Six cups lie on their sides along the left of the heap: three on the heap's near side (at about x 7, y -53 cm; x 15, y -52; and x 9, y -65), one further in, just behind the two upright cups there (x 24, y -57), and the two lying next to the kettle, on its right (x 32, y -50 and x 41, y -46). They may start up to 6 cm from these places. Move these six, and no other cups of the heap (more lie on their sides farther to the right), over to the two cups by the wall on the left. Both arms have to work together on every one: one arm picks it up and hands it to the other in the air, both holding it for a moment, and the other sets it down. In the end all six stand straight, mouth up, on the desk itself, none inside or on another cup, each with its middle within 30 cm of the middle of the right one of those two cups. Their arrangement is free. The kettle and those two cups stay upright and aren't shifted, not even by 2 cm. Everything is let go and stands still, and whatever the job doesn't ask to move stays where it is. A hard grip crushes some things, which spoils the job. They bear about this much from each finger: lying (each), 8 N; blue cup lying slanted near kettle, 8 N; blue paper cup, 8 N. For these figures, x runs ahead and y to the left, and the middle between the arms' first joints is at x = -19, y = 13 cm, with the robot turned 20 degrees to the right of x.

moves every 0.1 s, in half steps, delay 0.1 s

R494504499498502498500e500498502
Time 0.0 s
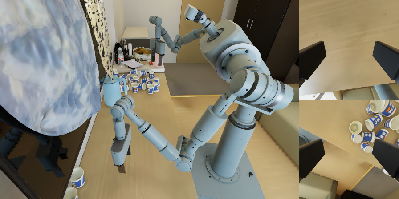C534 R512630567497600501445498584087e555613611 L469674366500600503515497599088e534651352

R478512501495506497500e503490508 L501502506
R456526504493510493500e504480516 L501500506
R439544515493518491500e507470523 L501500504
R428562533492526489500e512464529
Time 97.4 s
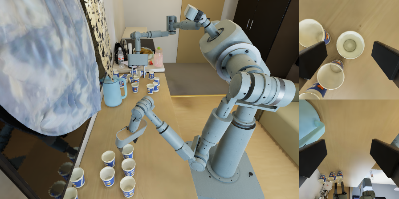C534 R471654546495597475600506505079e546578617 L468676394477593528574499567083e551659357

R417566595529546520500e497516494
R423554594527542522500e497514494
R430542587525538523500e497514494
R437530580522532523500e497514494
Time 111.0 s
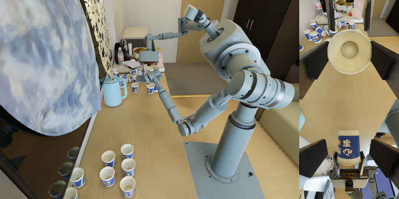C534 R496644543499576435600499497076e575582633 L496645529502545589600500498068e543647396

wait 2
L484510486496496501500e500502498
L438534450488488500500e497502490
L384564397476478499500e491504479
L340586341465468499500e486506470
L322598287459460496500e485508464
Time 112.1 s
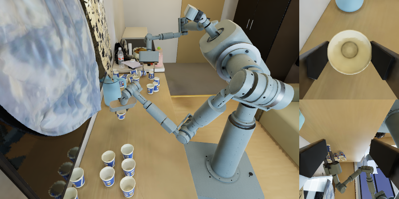C534 R496644543499576435600500497076e575582633 L444677450474583549589501546068e539649385

L462548253469458480500e488502469
L485530314478466485500e493502477
L498518389486480490500e496502486
L500506460495492497500e497500496
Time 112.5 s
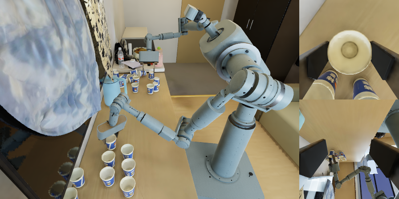C534 R496644543499576435600500497076e575582633 L440685409475593526574502567068e538650380

L499500492
L500500500
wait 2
L502506500
L502514500
L500516500e495510454
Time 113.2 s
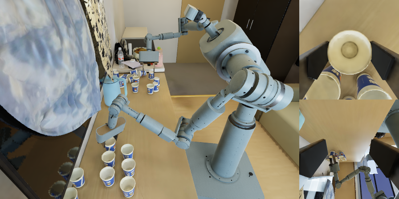C534 R496644543499576435600500497076e575582633 L440686408474593525574502567068e537650377

L500516500e492510443
L501516492
L501512496
L500506500500500498515e495502477
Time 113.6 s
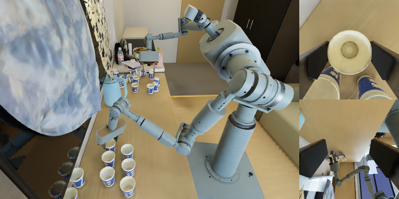C534 R496644543499576435600500497076e575582633 L439688408474593525574502567068e537651371

L500502500500500500515e493500477
L499502496500500500505
hold
hold
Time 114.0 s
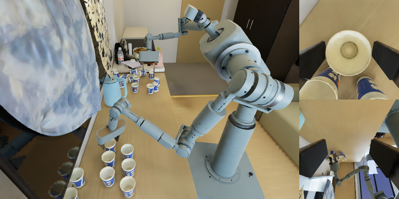C534 R496644543499576435600500497076e575582633 L440689409475593526574501567083e536652369

hold
L504480497
L505460495
L523444495
L546436493e503506475
L548442495e502506469
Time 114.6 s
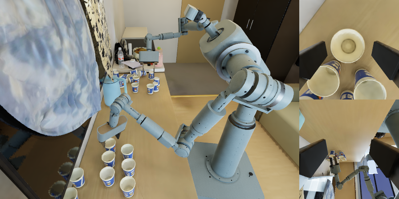C534 R496644543499576435600500497076e575582633 L445678408475593527574500568083e536651369

L543454492
L524476497
L506494501
hold
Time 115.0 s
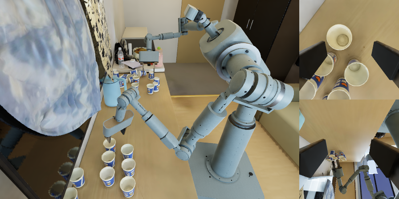C534 R496644543499576435600500497076e575582633 L451672406475593526574501567083e536652366

hold
hold
hold
hold
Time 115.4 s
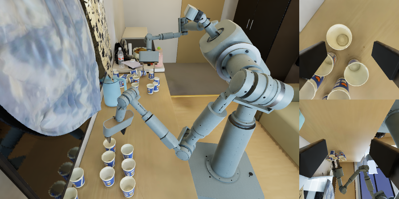C534 R496644543499576435600500497076e575582633 L451672406475593526574501567083e536652366

hold
hold
hold
hold
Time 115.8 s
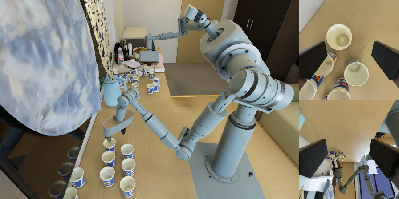C534 R496644543499576435600500497076e575582633 L451672406475593526574501567083e536652366

hold
hold
hold
hold
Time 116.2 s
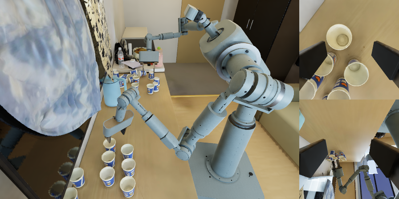C534 R496644543499576435600500497076e575582633 L451672406475593526574501567083e536652366

done
